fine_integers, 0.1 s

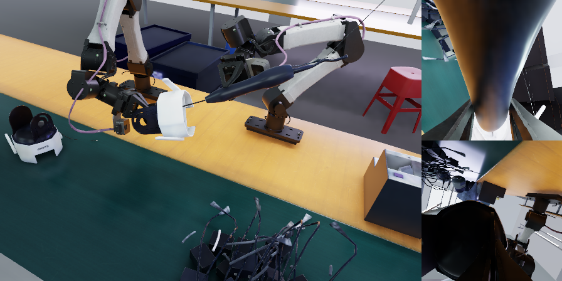R 313 -10 157, -17 94 -30, -91 -27 -32, 3. L 244 187 255, 96 15 -25, 29 -32 90, 35. Camera 881 421 580, -75 -32 -58, -44 90 7
31275,-959,15662,-17216,9971,9511,294,24377,18666,25490,16344,13146,14024,3519

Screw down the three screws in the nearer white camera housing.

31291,-940,15568,-17188,10082,9444,0,24536,18256,25821,16289,13111,14043,0
